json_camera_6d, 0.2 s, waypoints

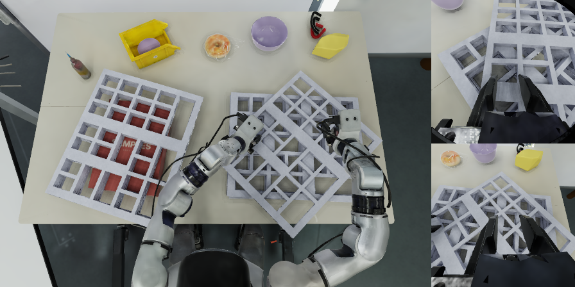R 323 -55 759, -6 -58 81, 100 -8 2, 35. L 122 -35 841, 57 -34 75, 70 68 -22, 34. Camera 880, -1 -26 -97
{"right": {"position": [0.323, -0.055, 0.759], "rotation": [-0.057, -0.813, -0.580, 0.996, -0.082, 0.018], "gripper": 0.035}, "left": {"position": [0.122, -0.035, 0.841], "rotation": [0.436, -0.650, -0.622, 0.699, 0.680, -0.220], "gripper": 0.034}}

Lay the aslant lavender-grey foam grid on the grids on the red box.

{"right": {"position": [0.329, -0.057, 0.755], "rotation": [-0.034, -0.811, -0.585, 0.999, -0.049, 0.010], "gripper": 0.035}, "left": {"position": [0.138, -0.030, 0.836], "rotation": [0.442, -0.632, -0.636, 0.691, 0.692, -0.208], "gripper": 0.035}}
